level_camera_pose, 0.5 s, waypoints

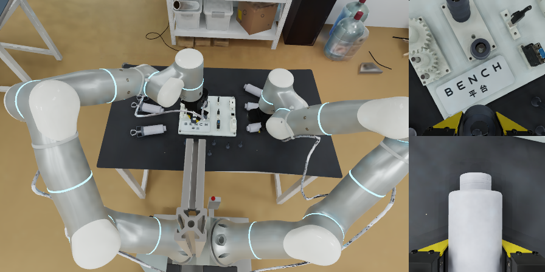R 315 1016 634, -1 100 0, -16 0 99, 43. L -24 917 618, 0 100 0, 85 0 -53, 31. Camera 1034, 2 87 49, 100 -3 0
R579754409499600500484500599043 L494729404500600500585500447031

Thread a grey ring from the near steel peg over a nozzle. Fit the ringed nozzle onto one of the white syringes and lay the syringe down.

R579754409499600500484500599028 L487729392500600500585500447020
